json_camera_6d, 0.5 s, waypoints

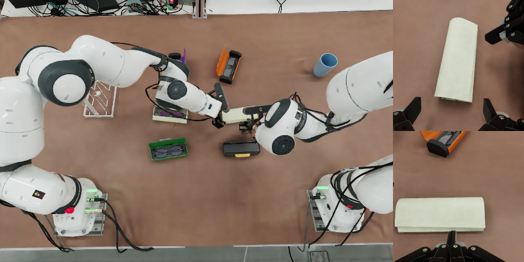R 233 -43 1046, -9 -26 96, 99 -14 5, 0. L 113 -74 1069, 52 18 84, 25 90 -35, 89. Camera 1024, -1 -35 -94
{"right": {"position": [0.233, -0.043, 1.046], "rotation": [-0.125, -0.955, -0.270, 0.989, -0.143, 0.049], "gripper": 0.000}, "left": {"position": [0.113, -0.074, 1.069], "rotation": [0.817, -0.389, -0.425, 0.249, 0.904, -0.348], "gripper": 0.089}}

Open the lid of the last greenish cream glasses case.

{"right": {"position": [0.233, -0.036, 1.071], "rotation": [-0.124, -0.955, -0.268, 0.988, -0.143, 0.050], "gripper": 0.000}, "left": {"position": [0.114, -0.064, 1.094], "rotation": [0.817, -0.390, -0.424, 0.251, 0.904, -0.347], "gripper": 0.089}}
